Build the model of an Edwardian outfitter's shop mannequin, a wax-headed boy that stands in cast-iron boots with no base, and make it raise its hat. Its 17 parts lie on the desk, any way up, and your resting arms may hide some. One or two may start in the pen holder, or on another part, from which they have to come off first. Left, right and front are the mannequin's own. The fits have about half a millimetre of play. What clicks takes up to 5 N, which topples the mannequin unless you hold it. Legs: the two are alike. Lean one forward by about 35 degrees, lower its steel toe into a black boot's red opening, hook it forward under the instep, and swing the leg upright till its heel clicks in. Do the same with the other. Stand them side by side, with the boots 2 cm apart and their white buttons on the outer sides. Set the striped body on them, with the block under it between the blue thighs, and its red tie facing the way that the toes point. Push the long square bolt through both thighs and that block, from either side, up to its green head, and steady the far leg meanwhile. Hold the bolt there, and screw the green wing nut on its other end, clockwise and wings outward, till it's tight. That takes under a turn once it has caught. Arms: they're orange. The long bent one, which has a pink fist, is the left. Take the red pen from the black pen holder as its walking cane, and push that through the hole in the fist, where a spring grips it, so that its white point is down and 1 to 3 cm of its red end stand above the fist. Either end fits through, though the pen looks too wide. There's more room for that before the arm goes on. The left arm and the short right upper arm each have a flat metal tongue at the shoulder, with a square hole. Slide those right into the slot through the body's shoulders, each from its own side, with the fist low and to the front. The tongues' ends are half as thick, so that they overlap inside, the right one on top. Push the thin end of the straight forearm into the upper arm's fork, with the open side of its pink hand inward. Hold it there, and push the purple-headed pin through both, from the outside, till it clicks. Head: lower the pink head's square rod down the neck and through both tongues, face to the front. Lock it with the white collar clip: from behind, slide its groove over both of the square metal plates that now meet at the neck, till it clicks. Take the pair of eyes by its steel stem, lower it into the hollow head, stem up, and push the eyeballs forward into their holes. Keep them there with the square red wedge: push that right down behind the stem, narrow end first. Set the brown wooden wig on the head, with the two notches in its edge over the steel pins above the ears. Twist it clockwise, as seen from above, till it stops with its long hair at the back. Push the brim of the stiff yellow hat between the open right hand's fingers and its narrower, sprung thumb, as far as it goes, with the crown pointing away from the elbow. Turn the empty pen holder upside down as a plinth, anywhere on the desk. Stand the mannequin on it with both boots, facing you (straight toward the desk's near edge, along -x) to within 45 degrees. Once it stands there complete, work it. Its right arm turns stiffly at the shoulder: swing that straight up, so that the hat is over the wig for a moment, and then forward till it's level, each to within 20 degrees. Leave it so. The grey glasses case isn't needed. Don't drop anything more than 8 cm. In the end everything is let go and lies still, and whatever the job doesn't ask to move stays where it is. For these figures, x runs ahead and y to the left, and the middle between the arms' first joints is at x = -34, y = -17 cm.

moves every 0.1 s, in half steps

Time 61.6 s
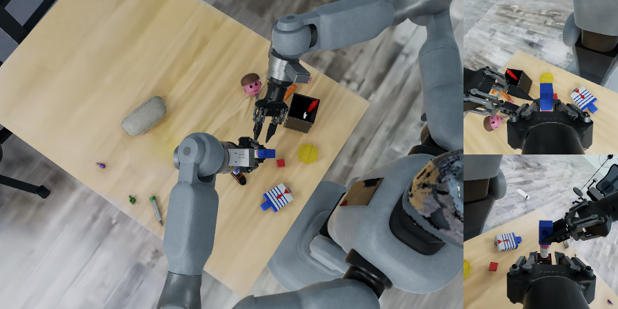C578 R520774317477567429411456488035e623722396 L525773310553582524501527404024e474716205

R496518480
R494518481
R496518480
R497516484
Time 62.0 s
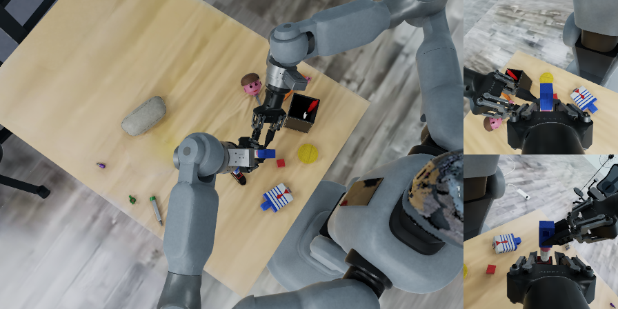C578 R519777314477567429411456488035e621724396 L525773310553582524501527404024e474716205

R498512488
R499510490
R497510490
R497510489
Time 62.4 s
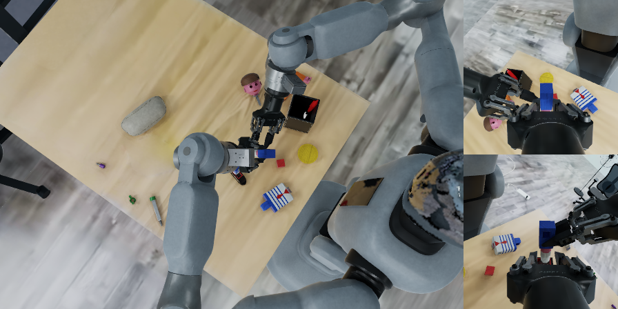C578 R518778312477567429411456488035e620724396 L525773310553582524501527404024e474716205

R498512488
R500508492
R501504496
R499502498
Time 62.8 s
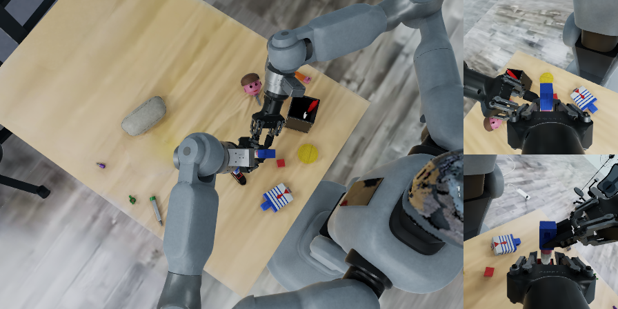C578 R518780311477567429411456488035e619725396 L525773310553582524501527404024e474716205

hold
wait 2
R500500500501500502465
R500500500501500502465
R500500500500500500476
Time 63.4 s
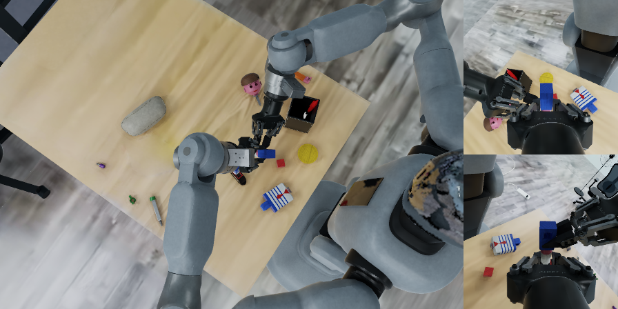C578 R518780311477567429411456487022e619725396 L525773310553582524501527404024e474716205

R500500500500500500479
R500500500500500500479
R500500500500500500479
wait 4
L501500502500500500521
L501500502500500500521
L500500500498500501518
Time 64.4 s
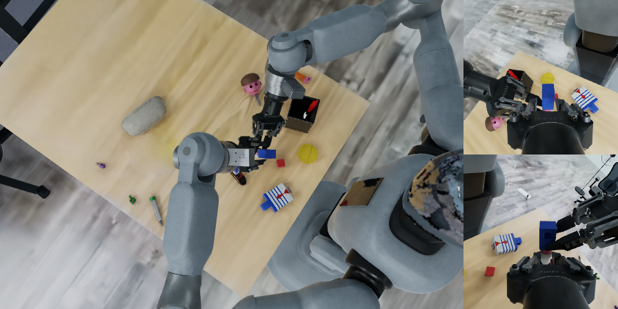C578 R519781311477567430411456487022e619725396 L525772311553581524501528404040e474716205

R498494501 L499506498498500501505
R498494501 L499506498
R498494501 L499506496
R498494501 L499506496
R498494501 L489492493
R498496501 L480478489
